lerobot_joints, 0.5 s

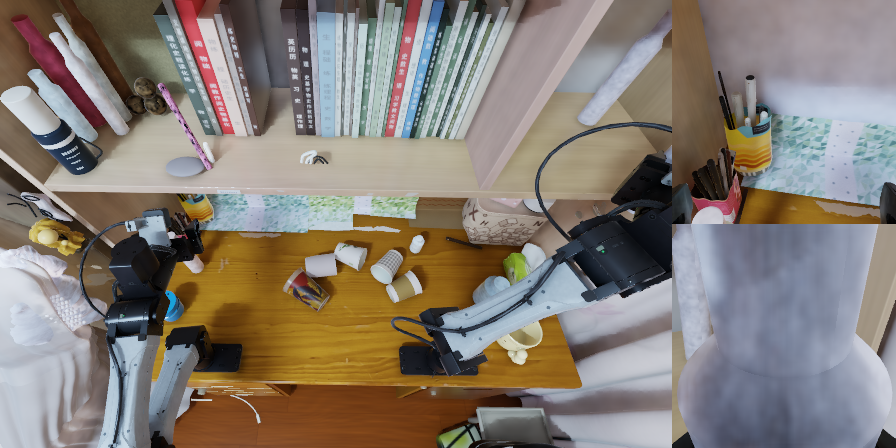R joints -70 68 116 -51 -31 -8, 167 -521 588, 77 -63 -4, -62 -77 12, 51. L joints 7 26 38 -28 0 -2, 240 339 290, 95 12 -28, 13 -99 3, 86. Camera -150 -37 911, 54 0 -84, 1 -100 1
{"right_j1.pos": -70.3, "right_j2.pos": 67.9, "right_j3.pos": 116.5, "right_j4.pos": -51.4, "right_j5.pos": -31.0, "right_j6.pos": -8.2, "right_grip.pos": 52, "left_j1.pos": 6.9, "left_j2.pos": 25.8, "left_j3.pos": 38.4, "left_j4.pos": -28.5, "left_j5.pos": 0.0, "left_j6.pos": -2.2, "left_grip.pos": 87}

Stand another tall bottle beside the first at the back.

{"right_j1.pos": -36.5, "right_j2.pos": 91.9, "right_j3.pos": 146.9, "right_j4.pos": -61.6, "right_j5.pos": -4.1, "right_j6.pos": -2.4, "right_grip.pos": 9, "left_j1.pos": 8.6, "left_j2.pos": 24.4, "left_j3.pos": 37.0, "left_j4.pos": -24.9, "left_j5.pos": 0.9, "left_j6.pos": 0.2, "left_grip.pos": 89}
